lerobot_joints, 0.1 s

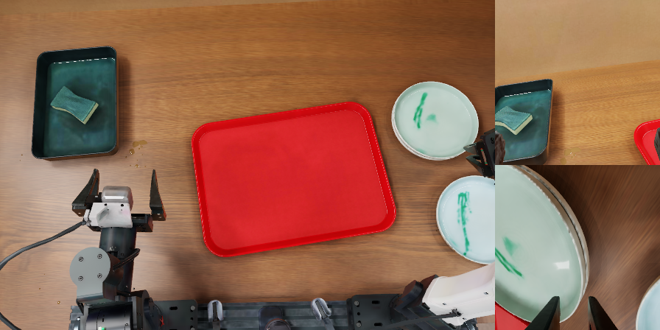R joints -39 101 62 -40 -23 30, 307 -418 75, 38 18 -91, -84 -35 -42, 20. L joints 6 1 0 -5 8 7, 242 258 185, 100 -2 -9, -3 -100 -9, 97. Camera 41 43 888, 30 0 -95, -3 -100 -1
{"right_j1.pos": -39.2, "right_j2.pos": 101.0, "right_j3.pos": 62.1, "right_j4.pos": -40.0, "right_j5.pos": -22.6, "right_j6.pos": 30.3, "right_grip.pos": 21, "left_j1.pos": 5.8, "left_j2.pos": 0.7, "left_j3.pos": 0.5, "left_j4.pos": -5.2, "left_j5.pos": 7.7, "left_j6.pos": 6.7, "left_grip.pos": 100}

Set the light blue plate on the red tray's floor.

{"right_j1.pos": -38.7, "right_j2.pos": 101.0, "right_j3.pos": 61.1, "right_j4.pos": -38.1, "right_j5.pos": -21.0, "right_j6.pos": 31.0, "right_grip.pos": 22, "left_j1.pos": 5.8, "left_j2.pos": 0.7, "left_j3.pos": 0.5, "left_j4.pos": -5.2, "left_j5.pos": 7.7, "left_j6.pos": 6.7, "left_grip.pos": 100}
